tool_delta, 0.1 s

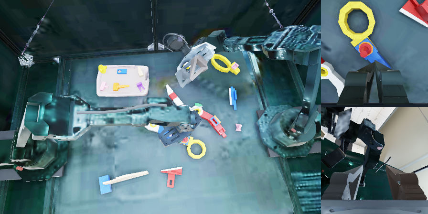R 76 548 305, -39 -32 -86, 53 -84 7, 44. L 64 723 176, 1 100 1, -82 1 -57, 0. Camera 795, -1 93 37, 100 1 0

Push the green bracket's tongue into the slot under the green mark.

R500500500500500500500 L471540483502500551538
